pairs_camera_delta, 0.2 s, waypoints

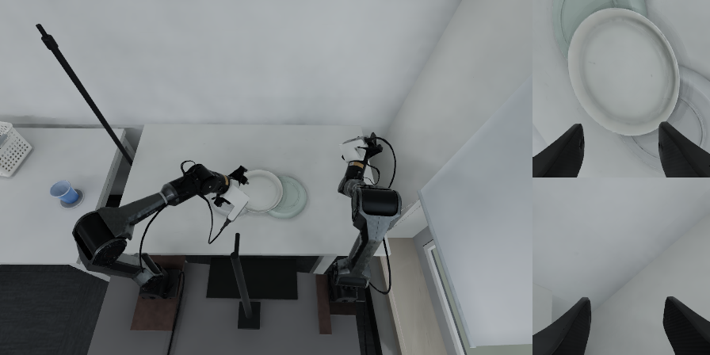R 355 -137 990, 40 -78 48, 63 -14 -76, 49. L -86 37 915, 35 13 93, -58 81 11, 50. Camera 964, 1 -53 -85

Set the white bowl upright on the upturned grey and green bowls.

done
